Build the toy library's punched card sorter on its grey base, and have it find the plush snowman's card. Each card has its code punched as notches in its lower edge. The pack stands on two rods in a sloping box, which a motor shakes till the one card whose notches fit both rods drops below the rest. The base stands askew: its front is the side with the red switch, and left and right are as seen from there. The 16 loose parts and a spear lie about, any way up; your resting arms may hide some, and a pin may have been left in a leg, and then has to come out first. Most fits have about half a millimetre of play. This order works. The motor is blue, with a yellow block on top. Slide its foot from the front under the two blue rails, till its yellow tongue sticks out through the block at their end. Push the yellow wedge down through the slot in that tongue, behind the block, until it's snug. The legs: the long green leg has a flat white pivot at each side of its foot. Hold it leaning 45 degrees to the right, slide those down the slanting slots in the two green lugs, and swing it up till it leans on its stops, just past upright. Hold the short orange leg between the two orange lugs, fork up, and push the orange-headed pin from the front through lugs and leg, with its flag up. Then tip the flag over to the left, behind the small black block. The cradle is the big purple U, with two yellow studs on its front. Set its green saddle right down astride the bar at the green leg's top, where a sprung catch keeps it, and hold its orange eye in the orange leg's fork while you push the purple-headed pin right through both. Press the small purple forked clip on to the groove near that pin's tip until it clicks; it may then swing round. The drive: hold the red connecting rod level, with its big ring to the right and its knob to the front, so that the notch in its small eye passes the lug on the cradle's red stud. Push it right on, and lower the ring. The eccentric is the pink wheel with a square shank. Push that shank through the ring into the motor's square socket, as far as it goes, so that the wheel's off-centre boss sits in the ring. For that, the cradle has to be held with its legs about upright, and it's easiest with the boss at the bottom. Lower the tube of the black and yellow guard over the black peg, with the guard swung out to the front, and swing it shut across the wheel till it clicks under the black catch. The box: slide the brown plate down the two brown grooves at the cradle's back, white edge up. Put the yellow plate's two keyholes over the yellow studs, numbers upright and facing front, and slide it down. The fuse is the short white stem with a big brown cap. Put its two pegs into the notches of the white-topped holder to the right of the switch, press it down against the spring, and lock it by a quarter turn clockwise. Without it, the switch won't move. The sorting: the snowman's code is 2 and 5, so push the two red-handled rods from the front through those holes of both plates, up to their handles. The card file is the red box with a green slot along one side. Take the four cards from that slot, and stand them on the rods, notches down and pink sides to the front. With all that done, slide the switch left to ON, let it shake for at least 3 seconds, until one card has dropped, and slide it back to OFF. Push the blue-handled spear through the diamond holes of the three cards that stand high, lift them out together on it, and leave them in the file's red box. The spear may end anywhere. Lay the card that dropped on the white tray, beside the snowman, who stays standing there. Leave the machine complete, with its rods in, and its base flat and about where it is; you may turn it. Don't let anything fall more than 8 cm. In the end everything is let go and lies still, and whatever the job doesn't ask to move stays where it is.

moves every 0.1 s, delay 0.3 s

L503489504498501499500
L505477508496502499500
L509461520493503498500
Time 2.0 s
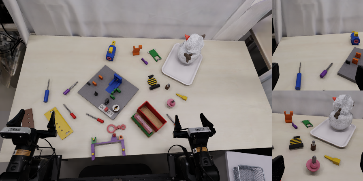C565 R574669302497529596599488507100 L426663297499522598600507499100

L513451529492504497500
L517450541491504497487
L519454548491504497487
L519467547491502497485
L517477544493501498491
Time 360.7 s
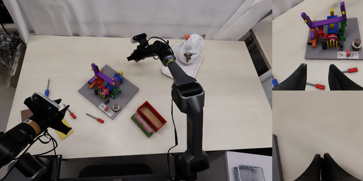C565 R512693390454581537580519557004 L452652301528564571580526445028

R476481479493507506497 L498517495499507513500
R475481475492507506497 L498518495499507514500
R473479472491509507497 L497519495500508515500
R477483476493506505497 L496517496499506512500
R478483475493506505497 L496515497500506512500
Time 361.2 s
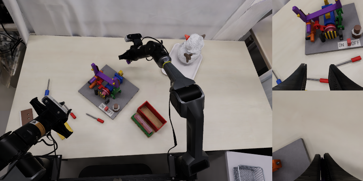C565 R502686381451580535584532545004 L453657299525569568568537437028

R478483472491507506497 L496516497500507513500
R475481468490508507497 L496517496501508515500
R480484474492506505497 L496514496501506512500
R480484473492506505497 L496513497501507512500
R480483469491507505497 L496513497501507513500
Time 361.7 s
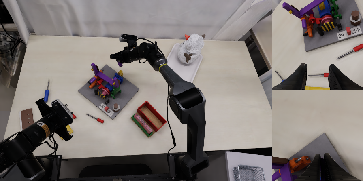C565 R493679372448580532585542532004 L453662299522572566557546431028

R479482465489508506497 L496515497502509514500
R483485472492506505497 L495512498502507512500
R483488470491506504497 L495511498502507512500
R482490467490507504497 L496511498503508513500
R480490462488508504497 L496512498503509515500
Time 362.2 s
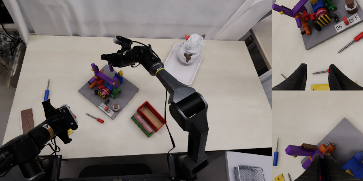C565 R484672360445579528583552517004 L453665298519573566541555427028

R484492469491506503497 L495511498503506512500
R484497468491505502497 L495510499503506512500
R483502466490506501497 L496509499504507512500
R480506461489506501497 L496510499504508514500
R484504469492505500497 L495508499503507511500
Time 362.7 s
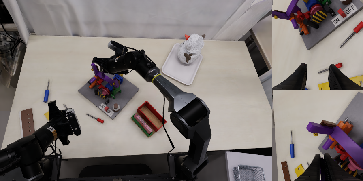C565 R478669349444579523582558502004 L454668297517573566526562426028

R485507471493504499497 L495507500504507511500
R485511470493504499497 L497507500505508512500
R484514466492505498497 L498507500506509513500
R486511472494503499497 L496506500505507511500
R487512472495503498497 L496506501505507511500
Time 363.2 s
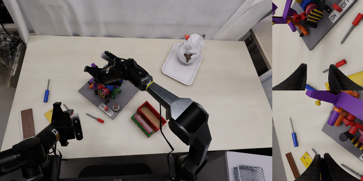C565 R471672335446582517582556488004 L455670297516572568509567427028

R487515470494503498497 L497506501506508513500
R488517470494504497497 L498506501507509513500
R491512477496503498497 L497504501506507510500
R493512480497502498497 L497503501506507511500
R495512482497502498497 L498503501507508511500
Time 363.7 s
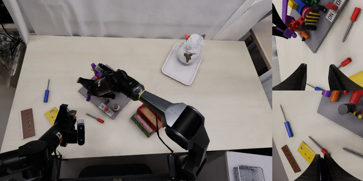C565 R465679321449586511583552478004 L457672297517569571489572432028

R495512483497502497497 L499503501507509512500
R496510486498501498497 L497503501506506510500
R498507492 L500502501508509511500
R500506497 L502502501510512513500
R501504499 L501501501509510511500
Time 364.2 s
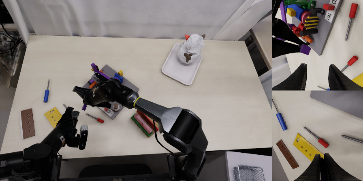C565 R463682315451587509583549474004 L459672297518566573475575438028

R501504499 L501501501509509510500
R501504499 L501500501509509510500
R501504499 L501500501509509510500
R500504499 L501499501509508509500
R500503499 L501499501509508508500
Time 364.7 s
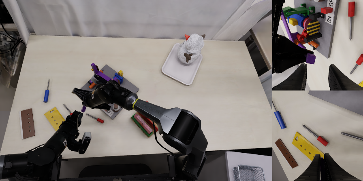C565 R463682314451587509583549473004 L462673296522562576457576451028

R500502499 L499499502507505506500
L497499503505502504500
L495500503504500503500
L494500503503499503500
L494500503503499503500
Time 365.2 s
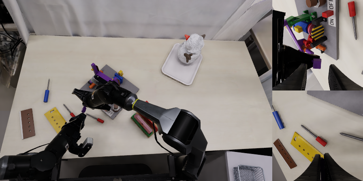C565 R463683314452587509583548473004 L464672295526558577448576461028

L494500503503499502500
L495500502
L497500502
hold
hold
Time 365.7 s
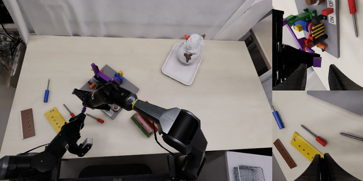C565 R463683314452587509583548473004 L463673296524557579446575463028

hold
hold
L502504507
L504508512499499501500
L506508510
L507508509
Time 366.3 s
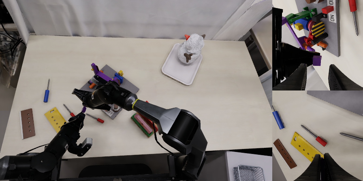C565 R463683314452587509583548473004 L462673297523556580446575463028

L507507509
L506508508
L506507506
L505507506
L504506506
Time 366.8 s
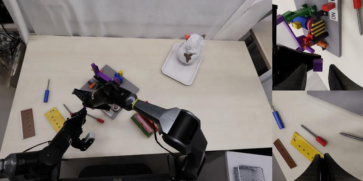C565 R463683314452587509583548473004 L464675301522556580446575462028

L504506506
L504506505
L503505503
L503503500
L502502499
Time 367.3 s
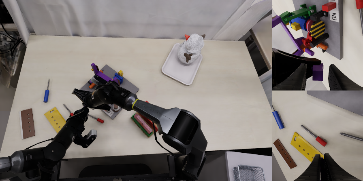C565 R463683314452587509583548474004 L465678305522557579445574462028

L502502499
L501502499
L502502499
hold
hold
hold
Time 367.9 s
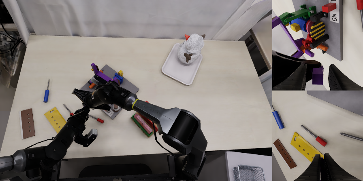C565 R463683314452587509583548474004 L465679305523557579445574462028

hold
hold
L500499500500500500472
L500499500500500500472
L500499500500500500487
